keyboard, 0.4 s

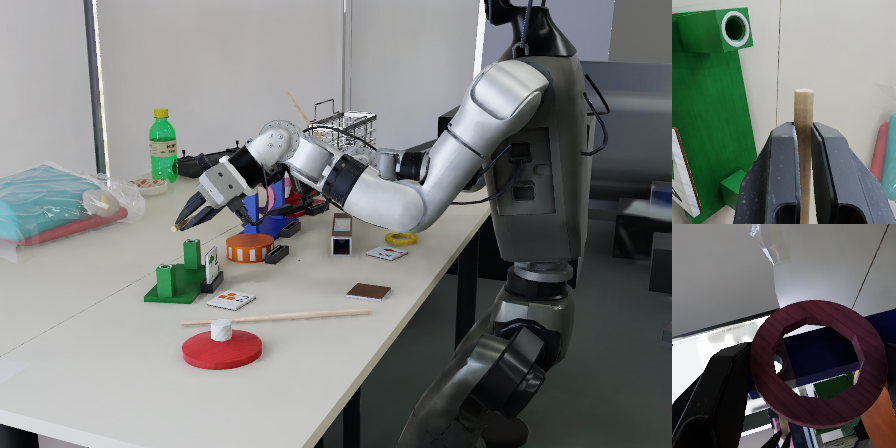R -123 325 1315, -94 25 -24, 28 96 -9, 55. L -208 302 1066, -76 65 -4, -64 -74 20, 7. Camera 400, 0 27 96, 100 0 0

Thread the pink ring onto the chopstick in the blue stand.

R> x11 L> x7
